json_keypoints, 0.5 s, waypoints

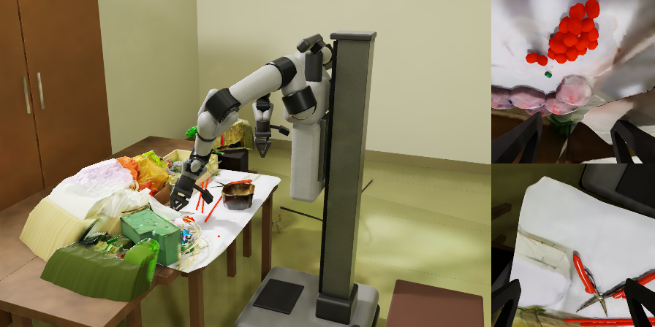R 249 -250 137, 0 0 -100, -36 93 0, 89. L 412 215 52, 40 16 -90, -36 93 1, 57. Camera -436 1681 831, 34 -87 -34, -93 -37 0
{"right": {"points": [248.3, -250.8, 257.3, 268.3, -301.3, 137.1, 228.9, -199.3, 137.4]}, "left": {"points": [363.8, 194.8, 159.7, 397.7, 250.6, 51.9, 425.8, 178.5, 51.2]}}

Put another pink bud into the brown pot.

{"right": {"points": [248.4, -250.8, 257.2, 268.3, -301.5, 137.0, 228.8, -198.9, 137.5]}, "left": {"points": [372.7, 196.3, 149.5, 408.3, 251.8, 41.7, 436.6, 178.3, 42.0]}}
